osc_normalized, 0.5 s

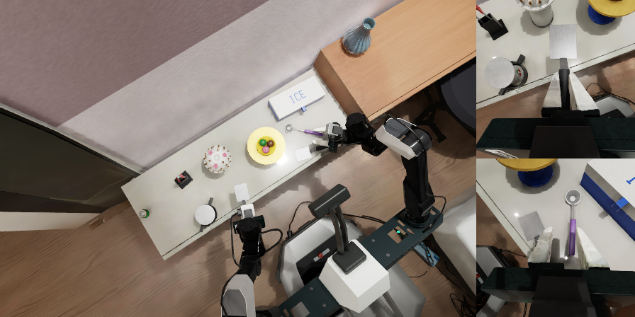R 401 -223 59, 60 55 -59, 70 -72 3, 40. L 332 180 145, 60 -25 -76, -40 -92 -1, 16. Camera 350 197 1418, 12 -8 -99, -59 -81 0

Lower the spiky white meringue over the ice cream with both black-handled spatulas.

[-0.165, 0.045, -0.010, -0.040, 0.057, 0.435, 0.19, 0.000, 0.000, 0.000, 0.000, 0.000, 0.000, 1.00]
